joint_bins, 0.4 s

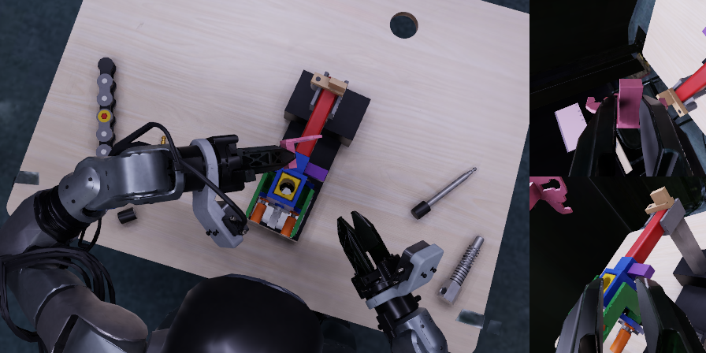R joints 8 -40 16 -30 64 6 22, 225 -65 249, 69 72 -6, 53 -56 -63, 21. L joints -33 56 -5 -35 20 -21 -57, 260 39 337, 47 -76 -45, -7 47 -88, 13. Camera 112 11 1082, 16 5 -99, 32 -95 0

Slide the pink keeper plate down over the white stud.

117 111 126 150 160 154 148 66 143 161 154 151 82 76 110 0
